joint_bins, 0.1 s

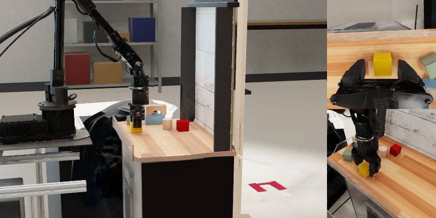R joints 14 5 47 3 40 14, 220 49 33, -1 0 -100, 7 100 0, 55. Camera -47 -1340 357, 24 95 -20, 97 -24 -1

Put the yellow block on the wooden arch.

128 130 128 128 126 128 253
